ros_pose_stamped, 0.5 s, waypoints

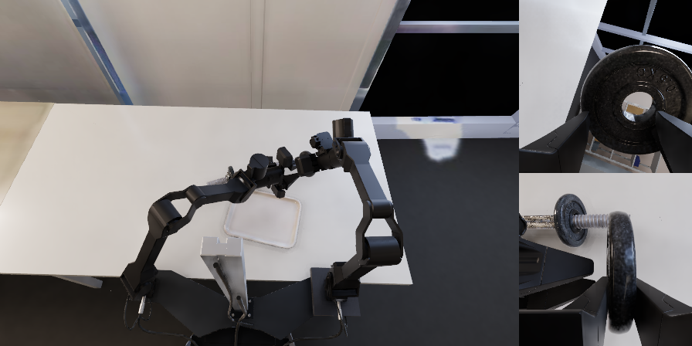R 377 -230 196, 39 34 -85, 39 -90 -18, 11. L 373 -194 163, 40 -90 -19, 32 -7 95, 47. Camera -125 -49 985, 50 -1 -86, 2 -100 2
right_pose: {position: {x: 0.3769, y: -0.2300, z: 0.1955}, orientation: {x: -0.947, y: -0.175, z: -0.234, w: 0.138}}
right_gripper: {position: 0.0114}
left_pose: {position: {x: 0.3726, y: -0.1939, z: 0.1631}, orientation: {x: 0.728, y: 0.259, z: 0.047, w: 0.633}}
left_gripper: {position: 0.0469}

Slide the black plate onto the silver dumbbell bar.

right_pose: {position: {x: 0.3773, y: -0.2288, z: 0.1987}, orientation: {x: -0.945, y: -0.176, z: -0.238, w: 0.139}}
right_gripper: {position: 0.0000}
left_pose: {position: {x: 0.3833, y: -0.1330, z: 0.1941}, orientation: {x: 0.731, y: 0.386, z: 0.034, w: 0.562}}
left_gripper: {position: 0.0489}
